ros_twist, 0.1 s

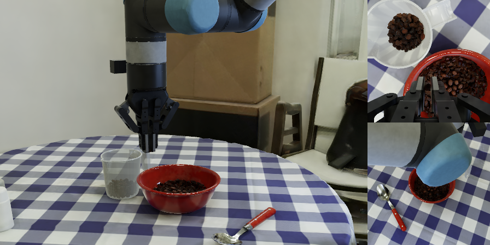R 638 -178 122, 0 0 -100, -63 -78 0, 7. Camera 272 524 351, 37 -90 -23, -92 -38 0

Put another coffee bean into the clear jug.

twist: {linear: {x: 0.144, y: -0.026, z: -0.015}, angular: {x: 0.00, y: 0.00, z: 0.00}}
gripper: {position: 0.000}
